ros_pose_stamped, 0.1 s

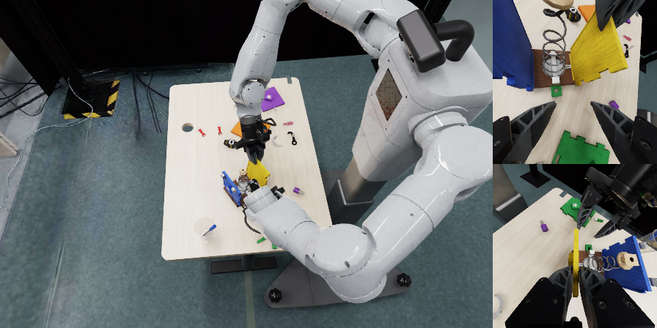R 349 -94 118, -10 51 -85, 85 49 20, 8. L 335 30 68, -9 -50 -86, -89 -35 29, 59. Camera 428 470 1071, -4 -50 -86, -100 9 0
right_pose: {position: {x: 0.3491, y: -0.0938, z: 0.1180}, orientation: {x: -0.458, y: -0.846, z: -0.209, w: 0.173}}
right_gripper: {position: 0.0080}
left_pose: {position: {x: 0.3347, y: 0.0300, z: 0.0677}, orientation: {x: 0.814, y: -0.519, z: 0.101, w: 0.240}}
left_gripper: {position: 0.0594}

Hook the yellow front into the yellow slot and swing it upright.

right_pose: {position: {x: 0.3536, y: -0.0921, z: 0.1172}, orientation: {x: -0.464, y: -0.846, z: -0.191, w: 0.184}}
right_gripper: {position: 0.0000}
left_pose: {position: {x: 0.3347, y: 0.0300, z: 0.0677}, orientation: {x: 0.813, y: -0.520, z: 0.101, w: 0.240}}
left_gripper: {position: 0.0602}
